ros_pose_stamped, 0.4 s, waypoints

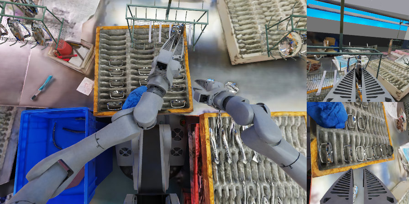R 439 -227 198, 52 22 -82, 85 -9 52, 30. L 567 -105 399, 91 -36 -19, -35 -93 9, 15. Camera 211 1 951, 19 -2 -98, -1 -100 2
right_pose: {position: {x: 0.4392, y: -0.2266, z: 0.1985}, orientation: {x: 0.686, y: 0.664, z: 0.276, w: 0.109}}
right_gripper: {position: 0.0296}
left_pose: {position: {x: 0.5669, y: -0.1048, z: 0.3990}, orientation: {x: 0.763, y: -0.111, z: 0.619, w: 0.148}}
left_gripper: {position: 0.0148}

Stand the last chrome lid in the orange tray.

right_pose: {position: {x: 0.4389, y: -0.2265, z: 0.1984}, orientation: {x: 0.686, y: 0.664, z: 0.276, w: 0.109}}
right_gripper: {position: 0.0309}
left_pose: {position: {x: 0.5669, y: -0.1048, z: 0.4001}, orientation: {x: 0.763, y: -0.105, z: 0.620, w: 0.150}}
left_gripper: {position: 0.0081}
